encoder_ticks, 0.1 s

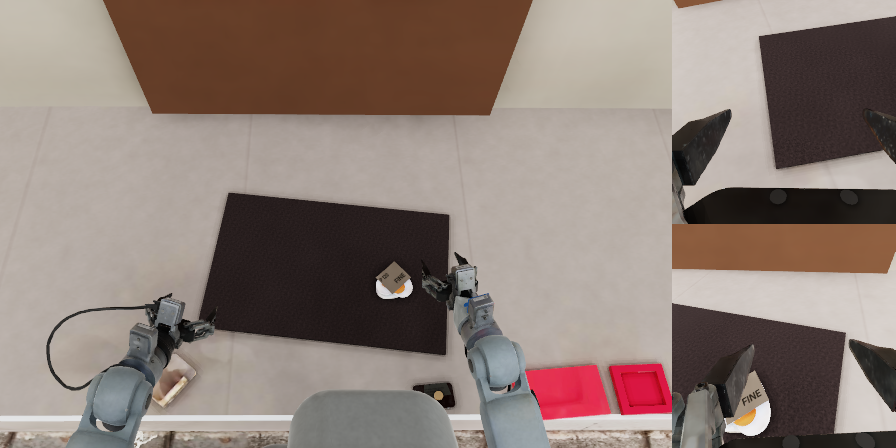R joints -74 69 27 116 19 -34 -4, 537 -198 169, 89 23 -39, 25 -97 0, 78. L joints 105 -45 -58 -127 -44 35 7, 422 337 191, 79 -20 -58, -26 -96 -3, 101. Camera -7 32 1353, 47 0 -88, 1 -100 0
1206,2828,2355,3365,2261,1666,2003,78,3248,1541,1389,606,1543,2451,2131,101

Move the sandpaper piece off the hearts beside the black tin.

1290,2720,2273,3344,2375,1576,2043,76,3248,1541,1389,606,1543,2451,2131,101
